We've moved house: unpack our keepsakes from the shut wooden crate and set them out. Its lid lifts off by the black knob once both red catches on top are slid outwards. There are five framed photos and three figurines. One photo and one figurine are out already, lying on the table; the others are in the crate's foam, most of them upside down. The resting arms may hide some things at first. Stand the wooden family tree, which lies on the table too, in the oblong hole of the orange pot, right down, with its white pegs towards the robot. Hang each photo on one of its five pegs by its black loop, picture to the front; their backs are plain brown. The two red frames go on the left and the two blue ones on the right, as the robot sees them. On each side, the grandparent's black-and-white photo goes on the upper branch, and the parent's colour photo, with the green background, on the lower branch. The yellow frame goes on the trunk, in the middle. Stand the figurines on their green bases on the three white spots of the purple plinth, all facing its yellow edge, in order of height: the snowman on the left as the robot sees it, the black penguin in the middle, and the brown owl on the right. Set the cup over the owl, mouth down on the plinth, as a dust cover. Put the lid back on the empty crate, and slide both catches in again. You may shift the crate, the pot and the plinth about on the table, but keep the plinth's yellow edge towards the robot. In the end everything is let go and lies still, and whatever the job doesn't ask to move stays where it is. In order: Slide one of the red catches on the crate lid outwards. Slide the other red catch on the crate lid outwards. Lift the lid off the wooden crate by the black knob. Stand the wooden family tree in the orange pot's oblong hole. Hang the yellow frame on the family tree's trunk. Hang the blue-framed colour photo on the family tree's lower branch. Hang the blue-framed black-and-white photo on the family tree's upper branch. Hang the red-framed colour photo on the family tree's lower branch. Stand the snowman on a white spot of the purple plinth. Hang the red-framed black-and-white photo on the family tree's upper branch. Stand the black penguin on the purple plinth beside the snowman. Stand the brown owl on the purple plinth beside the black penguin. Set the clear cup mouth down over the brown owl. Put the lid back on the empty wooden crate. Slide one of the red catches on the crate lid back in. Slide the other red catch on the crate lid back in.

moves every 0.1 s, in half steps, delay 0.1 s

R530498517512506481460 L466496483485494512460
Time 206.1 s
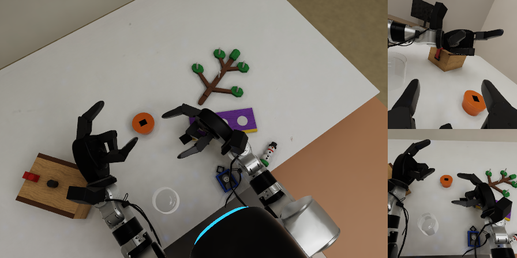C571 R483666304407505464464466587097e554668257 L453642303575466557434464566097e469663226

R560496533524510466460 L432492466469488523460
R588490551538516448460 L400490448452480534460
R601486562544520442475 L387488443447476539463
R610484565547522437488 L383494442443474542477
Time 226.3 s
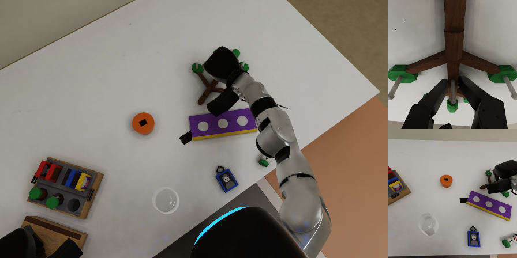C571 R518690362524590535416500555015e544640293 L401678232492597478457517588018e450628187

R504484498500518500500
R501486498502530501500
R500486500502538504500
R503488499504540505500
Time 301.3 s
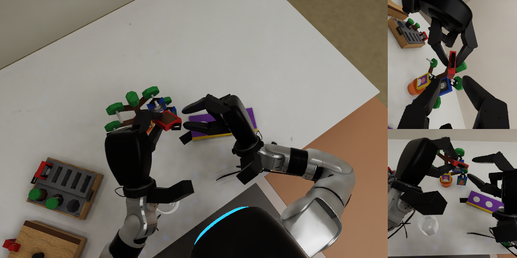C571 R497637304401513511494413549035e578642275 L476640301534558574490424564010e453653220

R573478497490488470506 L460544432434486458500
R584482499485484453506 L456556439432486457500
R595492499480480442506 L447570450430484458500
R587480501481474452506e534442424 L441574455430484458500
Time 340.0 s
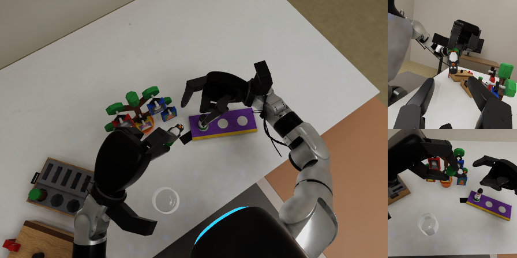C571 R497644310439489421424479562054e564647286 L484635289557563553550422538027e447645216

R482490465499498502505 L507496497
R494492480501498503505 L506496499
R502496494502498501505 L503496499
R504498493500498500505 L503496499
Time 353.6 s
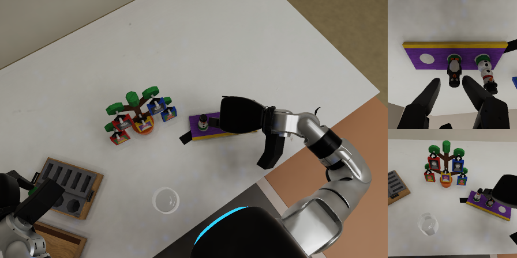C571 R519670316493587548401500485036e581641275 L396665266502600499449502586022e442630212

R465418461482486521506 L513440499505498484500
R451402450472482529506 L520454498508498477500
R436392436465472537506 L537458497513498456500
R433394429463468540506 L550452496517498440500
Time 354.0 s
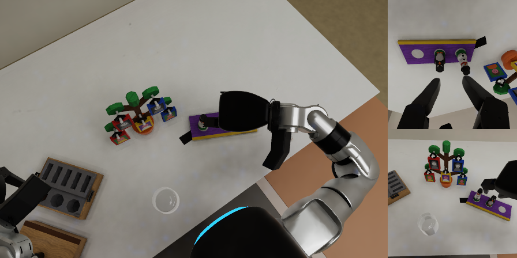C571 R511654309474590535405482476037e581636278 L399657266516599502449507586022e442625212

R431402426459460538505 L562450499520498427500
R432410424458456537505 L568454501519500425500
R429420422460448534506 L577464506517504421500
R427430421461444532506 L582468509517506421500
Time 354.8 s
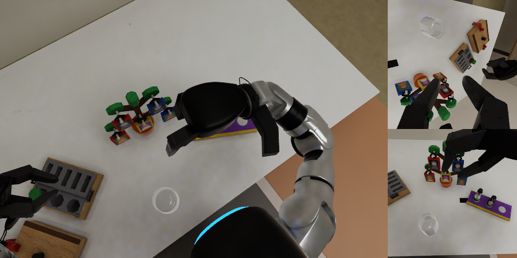C571 R486627283438573472447434447037e559637292 L427644268590541513473531591022e442626217

R470522481496492502505 L596480521516516423500
R464532482499496502505 L599480523516518423500
R476522489502498501505 L603480528518520424500
R488512497501500498505 L607480530520522423500
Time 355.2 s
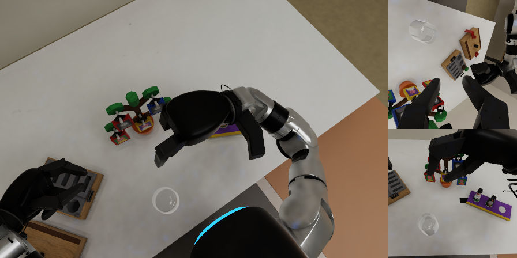C571 R481631280438572469449432447037e555640292 L441643272600501507493532595022e443632217

R497502501501500498505 L608484531521522426500
R498500499500500500505 L610486532523522427500
R498498499502500501506e494506498 L597488531522520436500
R498498499502500501505 L581486525520516446500
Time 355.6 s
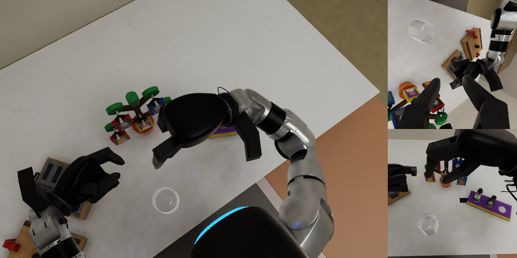C571 R481632280438572469448433447037e554641292 L460644278590457493517519597022e447643219

R498498499502500501505 L545488512512510470500
R500500500502500501505 L519488503507504485500
R500500500500498500505 L506492499505502496500
R500498500500498500505 L504492498
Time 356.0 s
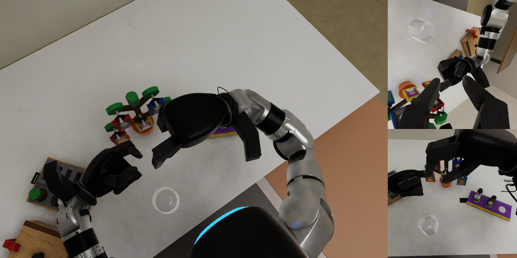C571 R481631280438572469448433447037e553641292 L465643280584447488522513597022e450649222

R500498500500500500505 L504494498
R498498499499500502505 L504494498
R499498497499500502505 L503494499
R500500500500500500505 L503496499
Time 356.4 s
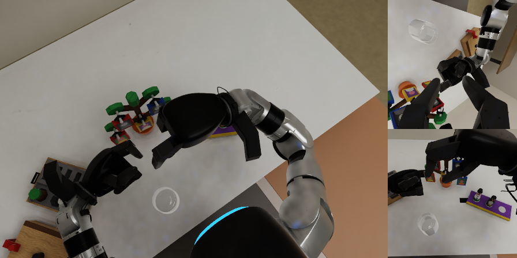C571 R481631280438572469449433446037e553641292 L465642280584447487522512597022e450649222

R500500500500500500505
R500500500500500500505
R500500500500500500505
R500500500500500500505
R525512523500518496505 L487500483500494522500
R551524547501536491505 L476500463499488542500
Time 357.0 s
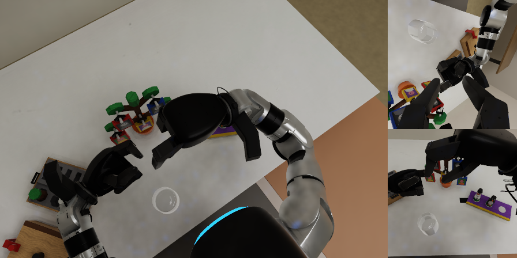C571 R482632281438572470447433448037e558641290 L465642279585449487522511597022e449647219

R576534570502554489505 L464500449501482565500
R587530576504562490505 L460498444502480575500
R591530584506566490505 L452502446503480580500
R592524587508568491505 L448504448505480581500
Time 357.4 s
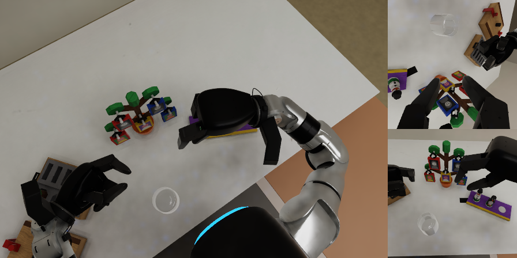C571 R498642295439579492425439474037e574641281 L458643268599488497505518598022e446641207

R591524591510568492505 L442508454507478583500
R594524595511570490505 L437508458509478584500
R595524596510570488505 L433508464509478586500
R600530597507570485505 L427508466509478586500
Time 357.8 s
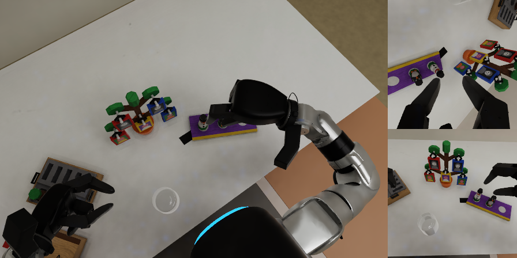C571 R515648310447583518417445508037e585641270 L449646259593535508486516598022e447633194

R600534597505570484505 L422508470508478588500
R603538596506572483505 L417508474510478589500
R605542595505574482505 L412510478510478592500
R606544594503572481505 L409514475509476591500
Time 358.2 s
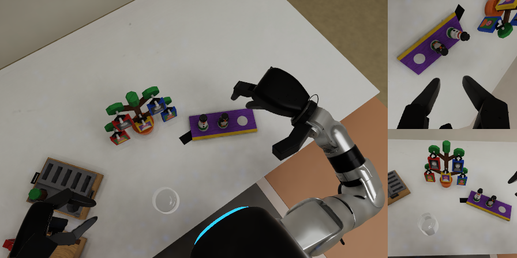C571 R532655327467586538423452542037e586644263 L439651253565573518471502596022e451631186

R593540581501564484505 L405518478506476591500
R582540569500554486505 L403524481503476592500
R554528539500534488505 L399530483503476592500
R530516517501516491505 L398538485503476589500
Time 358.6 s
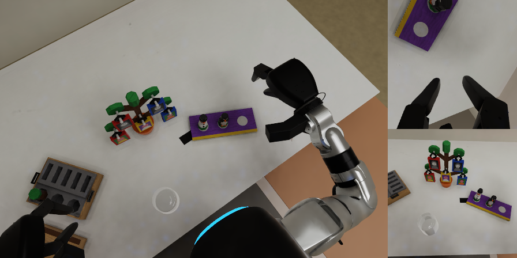C571 R545660339486588546438456565037e585647263 L424656250518594528462480590022e455635181

R512508503500504496505 L411542486498478577500
R507506500500500496505 L423538487497480569500
R506506499499500494505 L448526486497486543500
R506504499500500496505 L468512487495492523500
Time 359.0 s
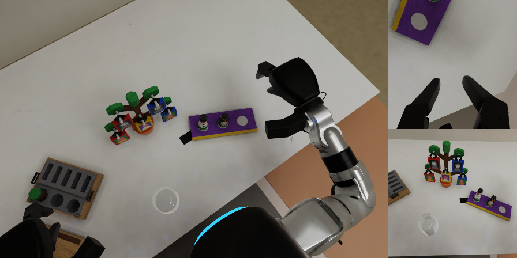C571 R546661339487588547438456565037e585647263 L413663250478593529464465586022e457639180

R504504498500500496505 L481502488496496510500
R501502498499500497505 L486500489496496507500
R500500500501500498505 L488498490496496507500
R498500499500500500505 L488498490497496505500
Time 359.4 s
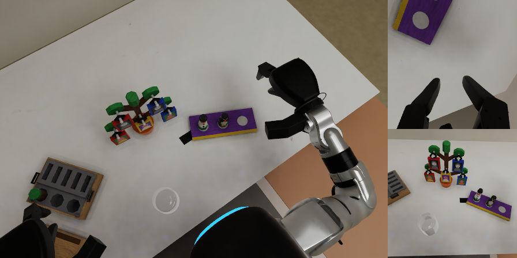C571 R546661339489588547438457566037e585647263 L412664250476593528465465587022e458639180

R500500500500500500505 L489498491
R500500500500500500505 L492498495
R500500500500500500505 L493498496
R500500500500500500505
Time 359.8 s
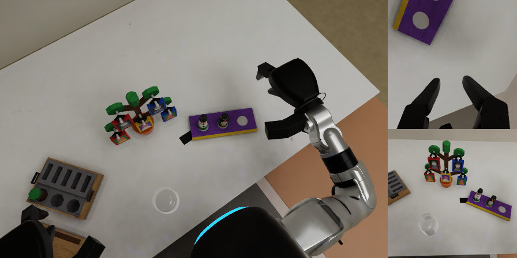C571 R546661339489588547438457565037e585647263 L410664249475593527464465587022e458639180

R500500500500500500505
R500500500500500500505
R500500500500500500505
R500500500500500500505
R500500500500500500505 L483496527484494495528
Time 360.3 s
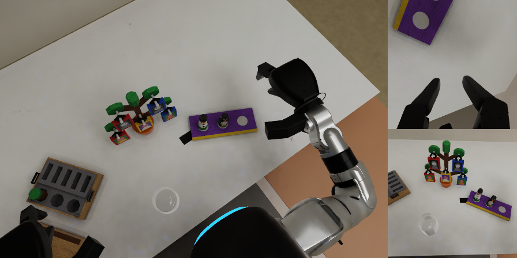C571 R546661339489588547438457565037e585647263 L410664248474593526464465586022e455638183

R500500500500500500505 L464494553470488488528
R500500500500500500505 L445500572453478477520
R500500500500500500505 L437522569439472469514
R500500500500500500505 L447536547443474471510
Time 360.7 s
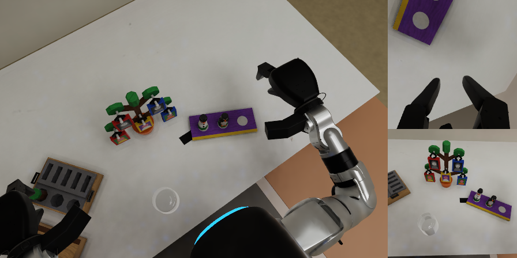C571 R546661339489588547438457565037e585647263 L401656267482598506454487588037e446634201

R500500500500500500505 L459550519447480478509
R500500500500500500505 L475554498463488488507
R500500500500500500505 L484540499477494495507
R500500500500500500505 L489544495488498497506
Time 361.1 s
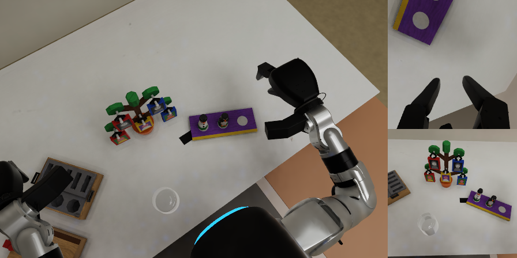C571 R546661339489588547438457565037e585647263 L396664268490598486448507585039e443633215

R500500500500500500505 L494546498496500500506
R500500500500500500505 L496530502499502502506
R500500500500500500505 L501512506499502502506
R500500500500500500505 L504498509499502502506
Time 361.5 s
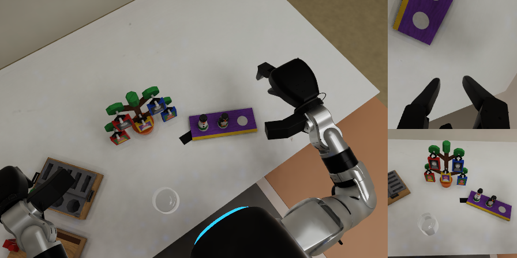C571 R546661339489588547438457565037e585647263 L395670266491598483447510584039e443635216

R500500500500500500505 L504496509500502500506
R500500500500500500505 L504496509500502500506
R500500500500500500505 L504496509502502501506
R500500500500500500505 L503496507500502500506
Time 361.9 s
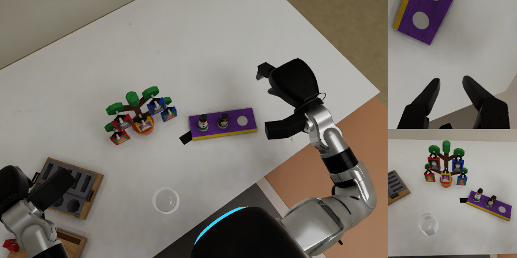C571 R546661339489588547438457565037e585647263 L395670267491598483447510584039e443635216

R500500500500500500505 L503496507500502500506
R500500500500500500505 L502498504500502500506
R500500500500500500505 L500502500500500500506
R500500500500500500505 L500500500500500500506
